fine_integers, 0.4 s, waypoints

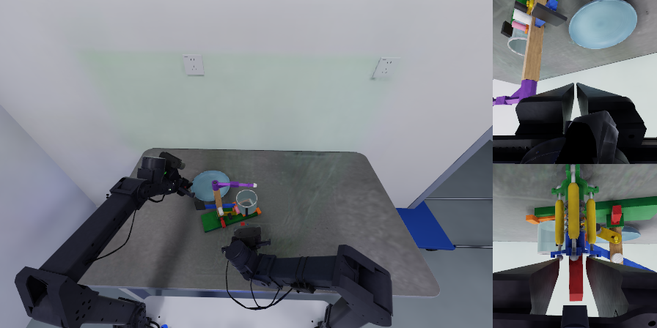R 279 -22 120, 87 16 -47, -17 98 1, 28. L 399 180 260, 62 -41 -67, 55 84 0, 0. Camera -75 -39 849, 70 1 -71, 2 -100 0
27864,-2220,11979,-1750,20580,1179,2755,39900,17968,26027,6634,22249,-2960,0

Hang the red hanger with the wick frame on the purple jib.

28120,-2190,11853,-1792,20537,1115,0,39908,17967,26010,6657,22247,-2975,0
